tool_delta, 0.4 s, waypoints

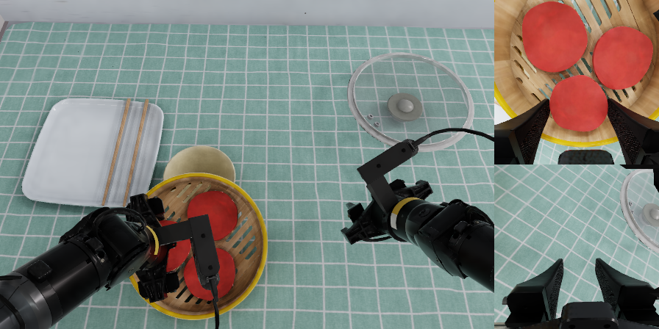R 197 605 264, -14 80 58, 85 -21 48, 46. L -131 598 185, 4 95 30, 24 28 -93, 80. Camera 683, 0 88 48, 100 0 0

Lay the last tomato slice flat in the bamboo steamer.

R500500500500500500501 L498494510502499502488
